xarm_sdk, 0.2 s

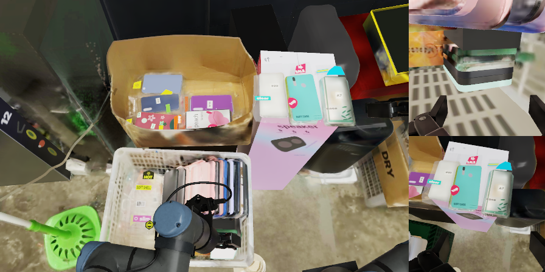R 370 -378 1185, 51 -1 -86, -1 -100 0, 88. L 181 0 814, -17 -35 -92, -13 -92 37, 87. Camera 110 58 1762, 40 -7 -91, -17 -98 0
right.set_servo_cartesian([370.5, -378.0, 1185.2, 179.9, -30.7, -0.6])
right.set_gripper_position(850)
left.set_servo_cartesian([181.0, 0.0, 813.7, 158.0, 6.4, -10.7])
left.set_gripper_position(849)

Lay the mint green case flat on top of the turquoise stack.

left.set_servo_cartesian([177.3, -6.1, 799.5, 158.0, 6.5, -10.7])
